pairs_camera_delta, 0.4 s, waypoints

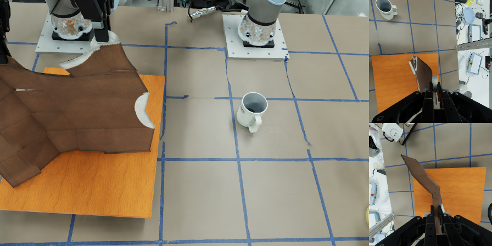R -340 -126 501, -8 67 74, 2 -74 67, 11. L -138 -153 456, -3 79 61, -6 61 -79, 11. Camera 799, 7 -49 -87

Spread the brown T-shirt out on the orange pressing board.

R: position x=-9 y=-21 z=+24 rotation rx=-1.0 ry=+0.1 rz=-0.1 grip=-11 | L: position x=-10 y=-24 z=+27 rotation rx=+1.0 ry=-0.4 rz=-0.5 grip=-11
